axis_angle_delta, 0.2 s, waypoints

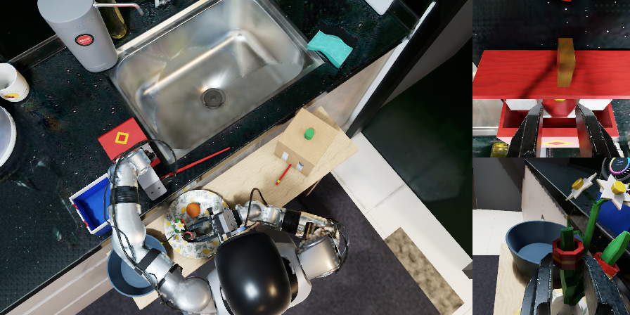R 158 118 32, -4 100 7, 98 2 19, 23. L 408 199 33, 43 14 -89, -28 96 1, 27. Camera 4 45 1070, 29 -10 -95, -33 -95 0

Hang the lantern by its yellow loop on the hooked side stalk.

right position: -0.1 -0.1 -0.2; rotation: -0.06 0.94 -0.34 1.0; gripper: 0.0
left position: 0.0 0.0 0.0; rotation: 0.19 0.98 -0.04 0.1; gripper: 0.0
